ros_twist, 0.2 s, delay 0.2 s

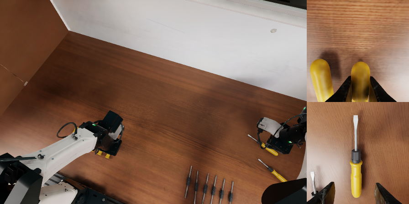R 463 -400 73, 3 0 -100, 95 -32 3, 42. L 209 221 16, -1 1 -100, 0 -100 -1, 17. Camera 164 3 771, 38 15 -91, 36 -93 0

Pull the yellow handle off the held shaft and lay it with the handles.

right_twist: {linear: {x: -0.004, y: -0.002, z: 0.001}, angular: {x: 0.00, y: 0.00, z: 0.00}}
right_gripper: {position: 0.043}
left_twist: {linear: {x: 0.000, y: 0.000, z: 0.000}, angular: {x: 0.00, y: 0.00, z: 0.00}}
left_gripper: {position: 0.000}
